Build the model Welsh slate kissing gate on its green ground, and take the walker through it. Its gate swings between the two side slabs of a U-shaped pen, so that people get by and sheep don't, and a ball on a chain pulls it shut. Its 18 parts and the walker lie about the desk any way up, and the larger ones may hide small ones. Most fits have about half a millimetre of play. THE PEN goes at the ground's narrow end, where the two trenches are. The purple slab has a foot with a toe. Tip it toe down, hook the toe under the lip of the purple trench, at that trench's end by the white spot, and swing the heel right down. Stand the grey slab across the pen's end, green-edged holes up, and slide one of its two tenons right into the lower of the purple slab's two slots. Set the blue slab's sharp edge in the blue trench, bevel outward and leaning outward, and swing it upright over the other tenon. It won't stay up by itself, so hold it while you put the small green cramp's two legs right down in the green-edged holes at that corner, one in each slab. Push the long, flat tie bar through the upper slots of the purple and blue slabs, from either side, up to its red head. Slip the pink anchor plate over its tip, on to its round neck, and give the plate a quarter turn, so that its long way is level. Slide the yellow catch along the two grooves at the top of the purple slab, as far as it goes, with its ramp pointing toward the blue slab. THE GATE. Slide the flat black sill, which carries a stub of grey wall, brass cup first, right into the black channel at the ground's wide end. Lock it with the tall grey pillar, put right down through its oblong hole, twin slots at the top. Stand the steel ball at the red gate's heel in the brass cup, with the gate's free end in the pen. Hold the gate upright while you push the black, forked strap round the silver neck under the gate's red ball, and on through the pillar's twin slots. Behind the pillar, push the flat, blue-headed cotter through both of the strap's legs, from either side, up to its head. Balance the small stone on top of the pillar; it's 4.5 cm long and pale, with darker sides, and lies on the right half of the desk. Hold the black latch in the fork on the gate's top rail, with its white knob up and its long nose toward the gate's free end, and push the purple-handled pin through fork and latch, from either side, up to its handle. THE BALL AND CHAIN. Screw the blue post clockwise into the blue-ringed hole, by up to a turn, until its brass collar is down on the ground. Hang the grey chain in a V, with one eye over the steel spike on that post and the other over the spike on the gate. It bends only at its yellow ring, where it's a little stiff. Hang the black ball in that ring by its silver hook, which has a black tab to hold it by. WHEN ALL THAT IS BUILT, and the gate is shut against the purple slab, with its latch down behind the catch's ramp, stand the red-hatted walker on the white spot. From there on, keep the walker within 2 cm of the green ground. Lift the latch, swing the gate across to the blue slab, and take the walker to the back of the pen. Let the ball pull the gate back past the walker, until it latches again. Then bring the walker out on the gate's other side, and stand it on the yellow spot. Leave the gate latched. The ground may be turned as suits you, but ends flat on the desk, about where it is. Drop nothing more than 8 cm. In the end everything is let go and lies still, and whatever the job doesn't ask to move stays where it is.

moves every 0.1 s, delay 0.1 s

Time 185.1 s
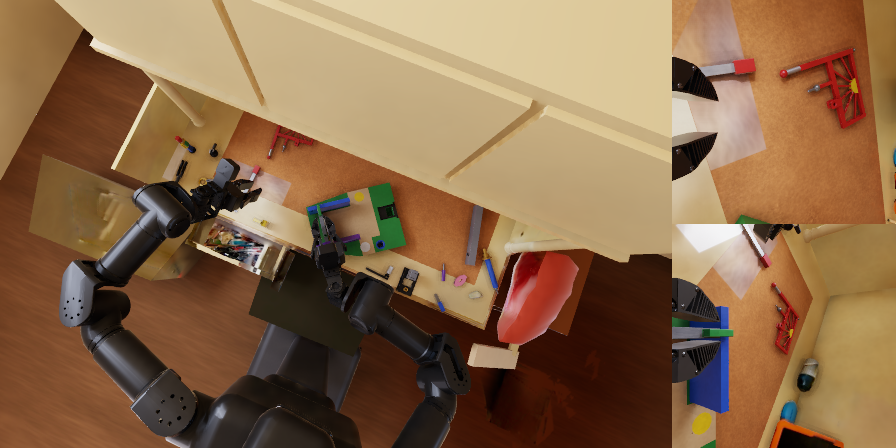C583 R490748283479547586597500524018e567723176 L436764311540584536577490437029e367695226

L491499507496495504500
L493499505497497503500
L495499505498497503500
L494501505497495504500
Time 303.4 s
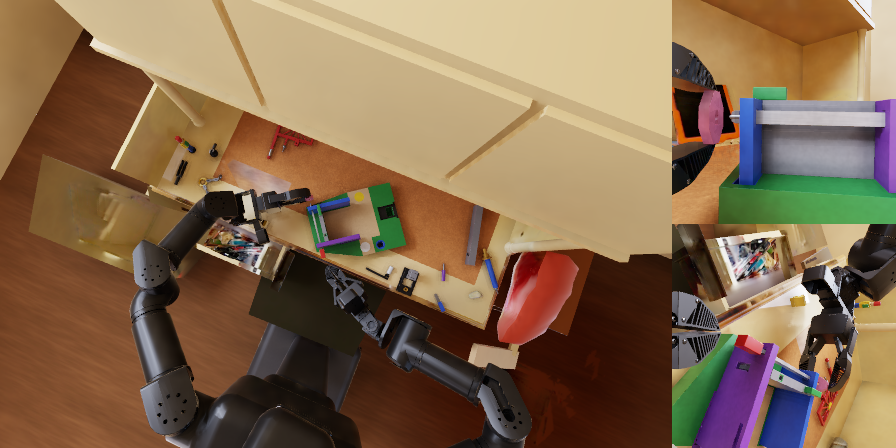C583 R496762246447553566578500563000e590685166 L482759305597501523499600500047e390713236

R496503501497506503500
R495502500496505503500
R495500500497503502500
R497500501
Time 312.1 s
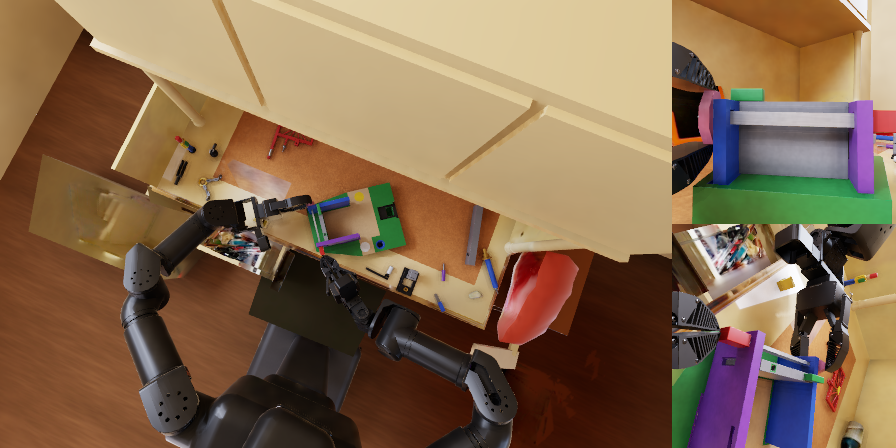C583 R492763254451554568584509553000e585688173 L483759300597500524500600501047e384712233

L500500498
hold
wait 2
L500500499500500503490
L500500499499500506490
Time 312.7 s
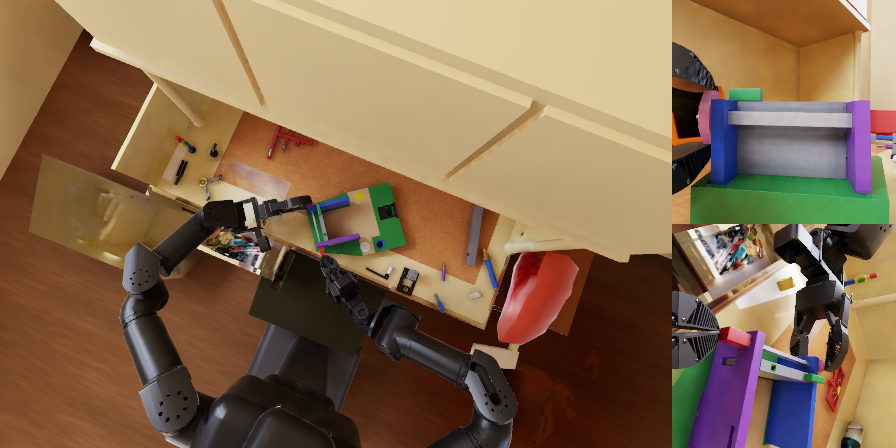C583 R492763254451554568584509553000e586688173 L483759299597501524499600500047e383712233

L500500499498500507490
L500500499498500507490
L500500499499500507490
L500500499499500507490
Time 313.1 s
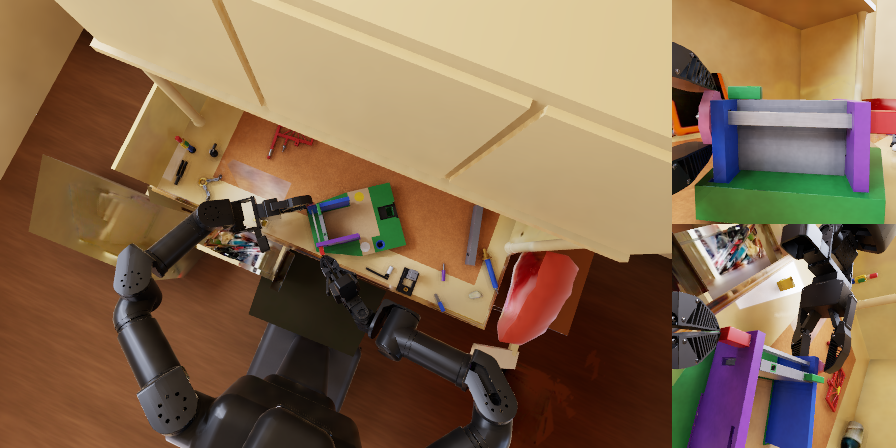C583 R492763254451554568584509553000e586688173 L483759299596511524489599498047e380709232

L500500499499500507490
L500500499499501507490
L500500499498501507490
L500500499498500507490
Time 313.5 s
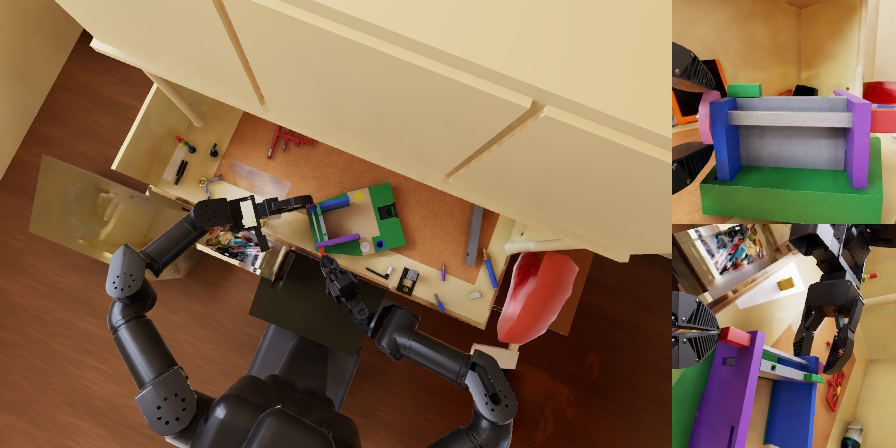C583 R492763254451554568584509553000e586688173 L483760299595522524479598496047e378706232

L500500499499500507490
L500500499499500507490
L500500499498501507490
L500500499498501507490
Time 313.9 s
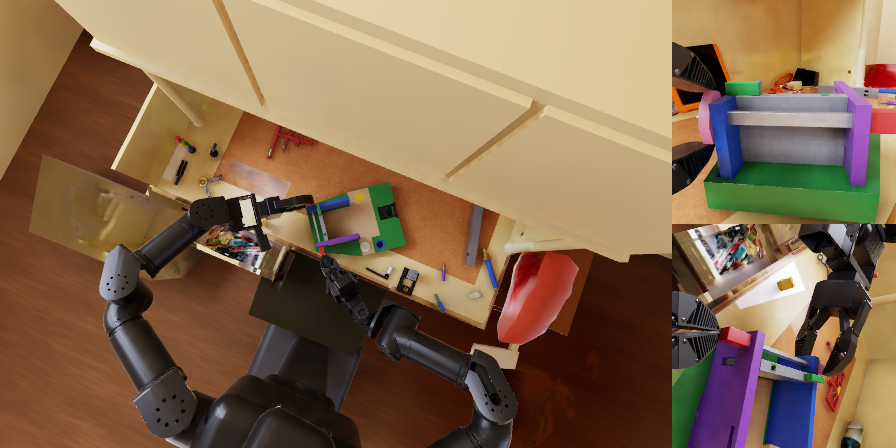C583 R492763254451554568584509553000e586688173 L483760299592532524469595493047e377704232

L500500499499500507490
L500500499499500506490
L500500499498501507490
L500500499498501507490
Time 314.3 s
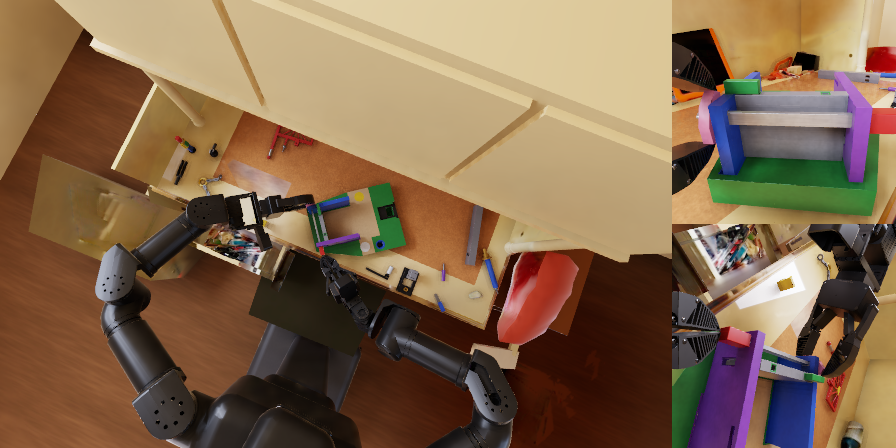C583 R492763254451554568584509553000e585688173 L483760299588541523460591491047e376702232

L501500499499500506490
L500500499499500506490
L500500499499501504490
hold
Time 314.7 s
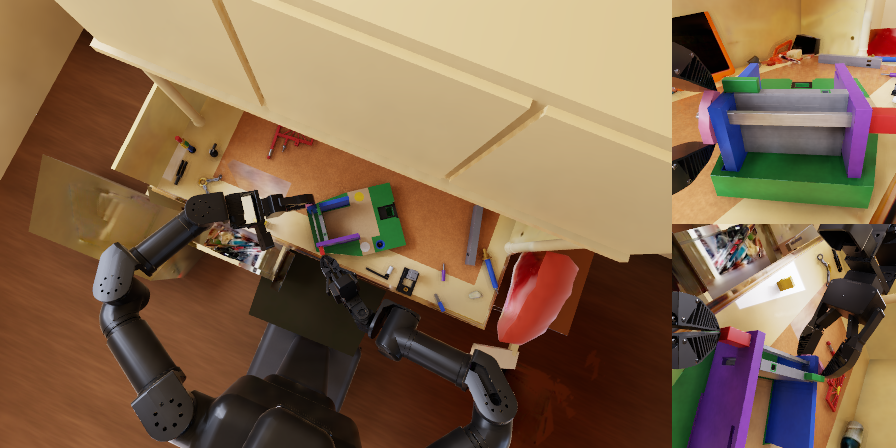C583 R492763254451554568584509553000e586688173 L483760299584549522452587489047e377700233

hold
hold
hold
L501500499499500504490
L501500499498500508490
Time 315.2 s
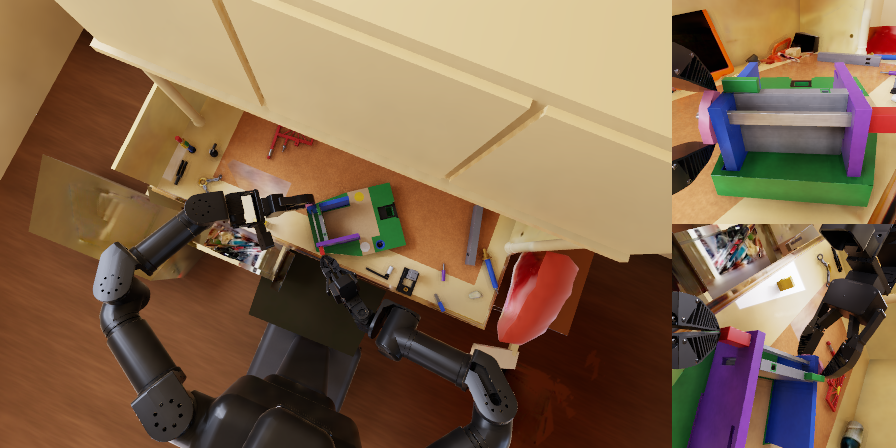C583 R492763254451554568584509553000e586688173 L483760299583551521450586488047e377700233

L500500500498500510490
L500500500498500511490
L500500500498500512490
L501500500497500512490
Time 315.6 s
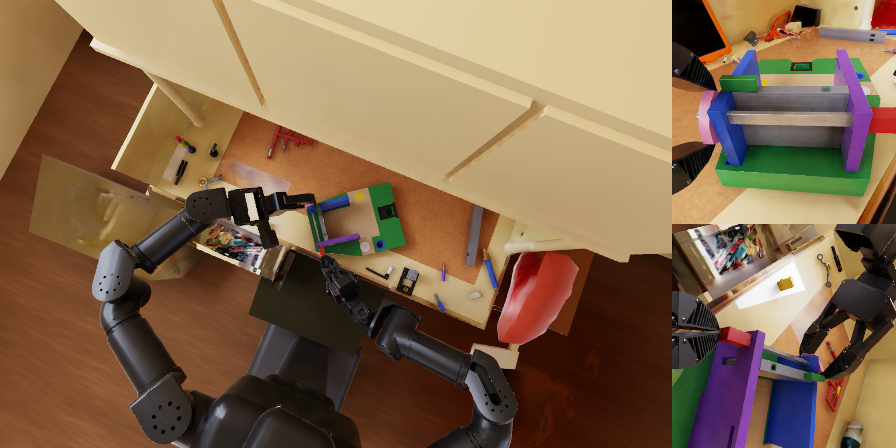C583 R492763254451554568584509553000e586688173 L483761299574564519438577485047e379698235

L501500500497500512490
L500500500498501512490
L500500500498501512490
L500500500497500512490
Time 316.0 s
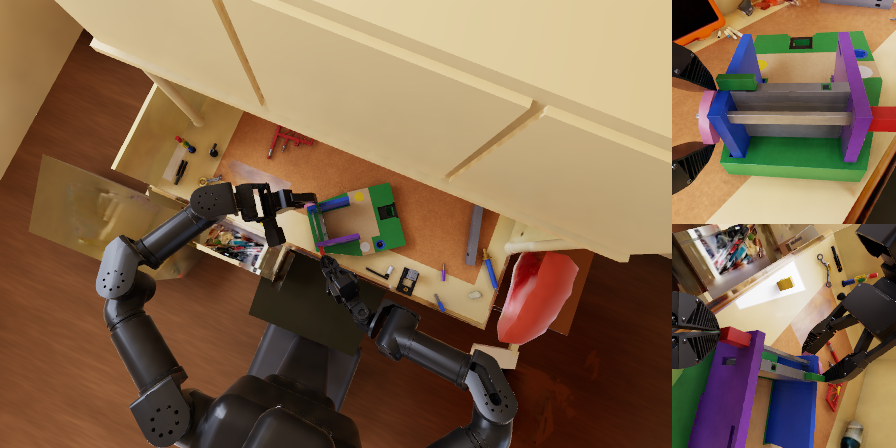C583 R492763254451554568584509553000e586688173 L482761299562577516425564483047e383695238

L500500500497500512490
L500500500497500512490
L500500500497500512490
L500500500497500512490e518501507
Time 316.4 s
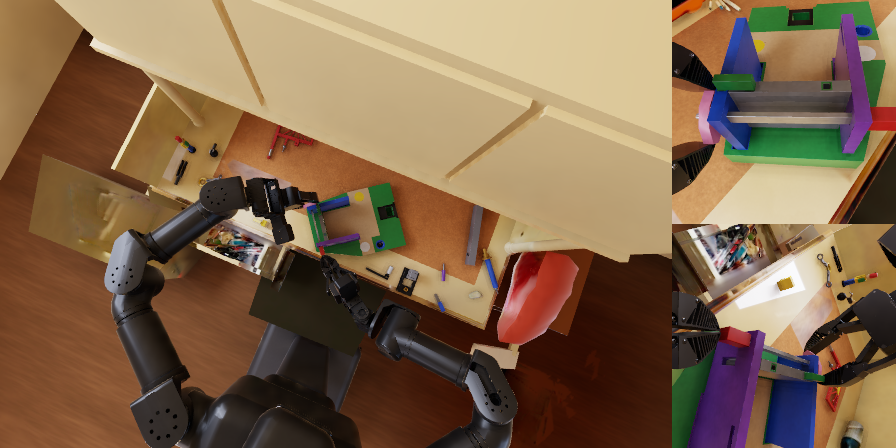C583 R492763254451554568584509553000e586688173 L482761299547588512415548480047e389693241

L500500500497500512490e519501507
L501501500497500512490
L501500500497500512490
L501500500497500512490
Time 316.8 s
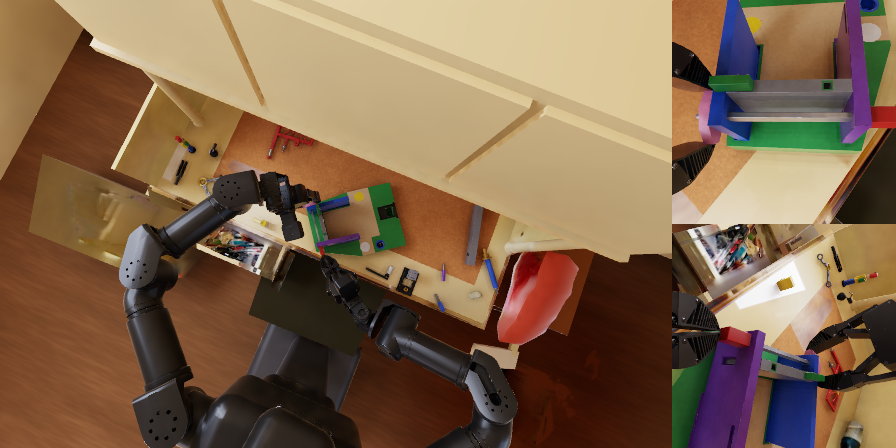C583 R492763254451554568584509553000e586688173 L481761299530595508407531478047e398693244

L500500500498500512490
L500500500498500512490
L500500500497499512490
L500500500497499512490
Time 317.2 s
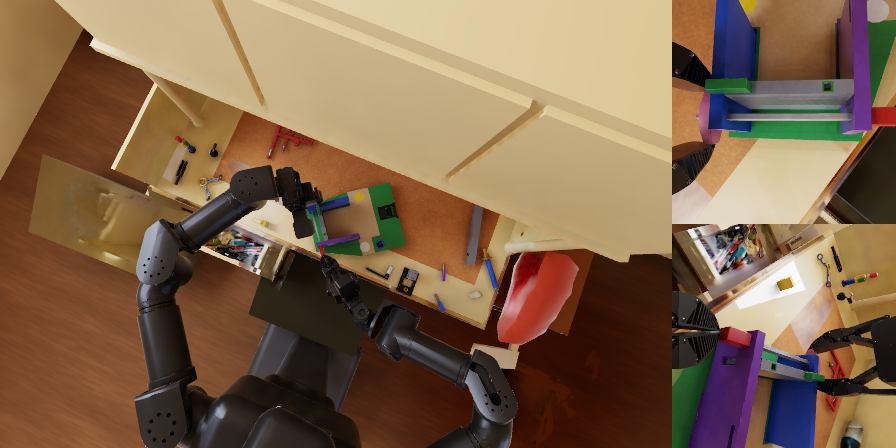C583 R492763254451554568584509553000e586688173 L481761299512599504403513477047e407691247

L501500500498500510490
L501500500498500508490
L501500500499500504490
hold
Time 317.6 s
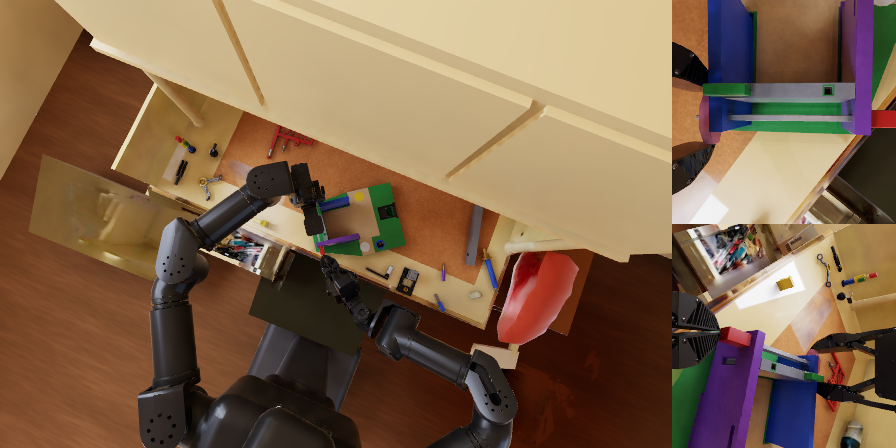C583 R492763254451554568584509553000e586688173 L481761299499600501403499477047e416690248

hold
hold
L501500499500500500514
L501500499500500500509
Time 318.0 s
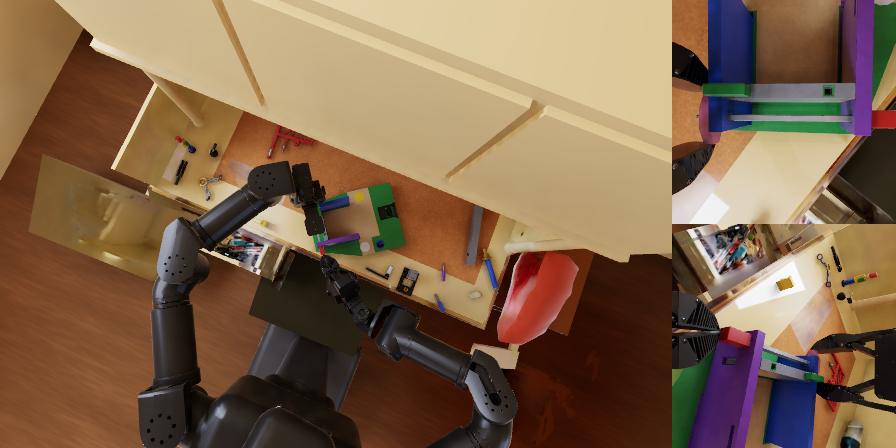C583 R492763254451554568584509553000e586688173 L481761299498600501403498477047e417690248

L501500500500500499508
hold
hold
hold
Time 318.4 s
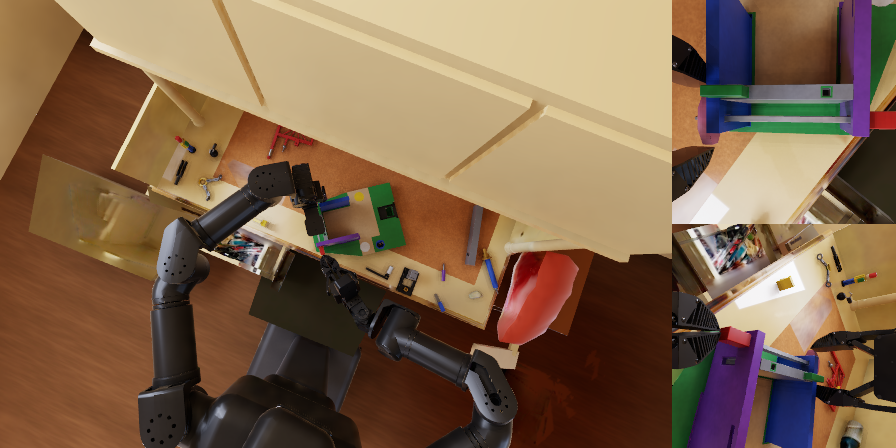C583 R492763254451554568584509553000e586688172 L481761299499600501403499477056e417690248

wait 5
R501500494 L500495499499500501500
R502500489 L501490499
R501501485 L503487500500501501500
R500502486 L502485501
R499502489 L502484501
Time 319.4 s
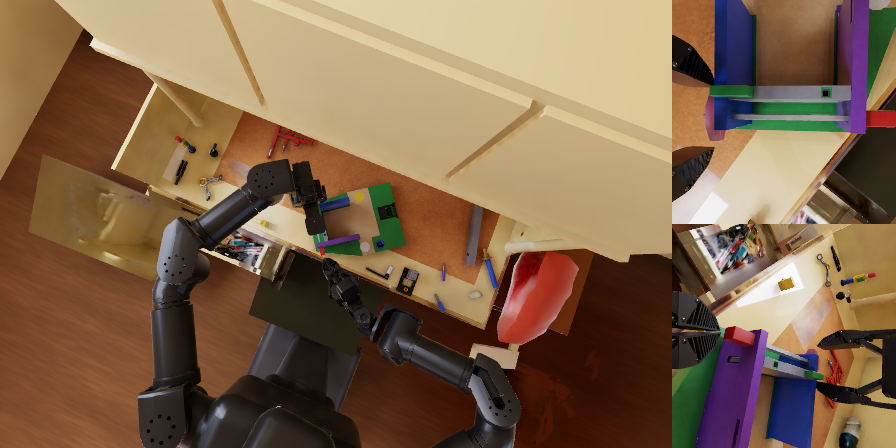C583 R494762251452554569585508552000e587688170 L481758298497600500403497477056e418688248

R499502490 L501483501
R499502489 L501484501
R499502490 L501484501
R499502491 L501487501
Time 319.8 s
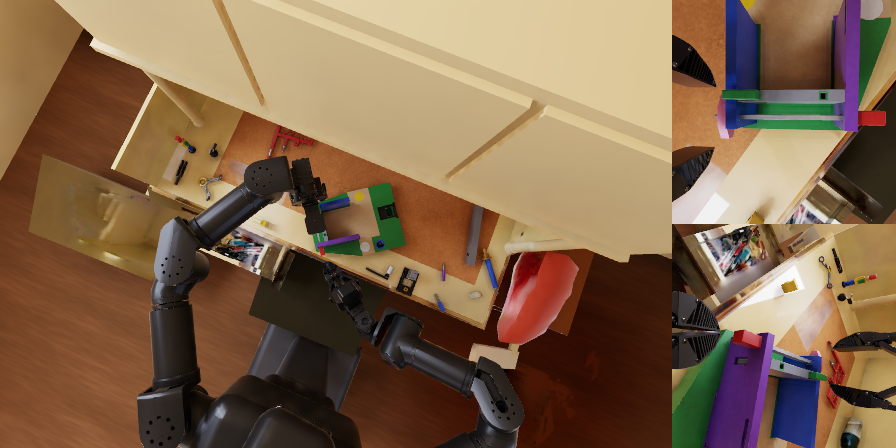C583 R494762249452554569585509552000e588688169 L481752298497600500403497477056e418686248

R498502494 L500487500501496499470
R498502495 L498485499501492498470e486487500
R497502496 L498485499500493497477e487486499
R497502496 L496491499501489497492
